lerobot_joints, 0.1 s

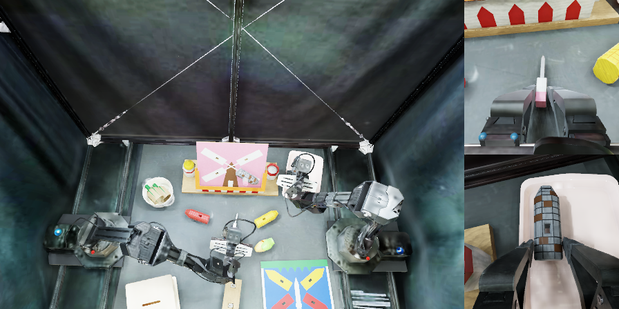R joints -28 8 49 -78 49 141, 283 -267 39, 76 -15 -64, -22 -98 -3, 32. L joints -15 42 -3 62 75 -129, 55 -19 20, 85 -14 -51, -16 -99 0, 11. Camera -217 18 1244, 43 -2 -90, 2 -100 3
{"right_j1.pos": -28.4, "right_j2.pos": 8.5, "right_j3.pos": 49.2, "right_j4.pos": -78.4, "right_j5.pos": 48.7, "right_j6.pos": 140.6, "right_grip.pos": 46, "left_j1.pos": -15.5, "left_j2.pos": 42.1, "left_j3.pos": -3.2, "left_j4.pos": 62.3, "left_j5.pos": 74.9, "left_j6.pos": -128.6, "left_grip.pos": 16}

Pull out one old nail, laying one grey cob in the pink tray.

{"right_j1.pos": -28.3, "right_j2.pos": 10.9, "right_j3.pos": 49.8, "right_j4.pos": -79.5, "right_j5.pos": 48.4, "right_j6.pos": 141.5, "right_grip.pos": 0, "left_j1.pos": -15.1, "left_j2.pos": 43.2, "left_j3.pos": -3.2, "left_j4.pos": 62.5, "left_j5.pos": 74.7, "left_j6.pos": -129.3, "left_grip.pos": 0}
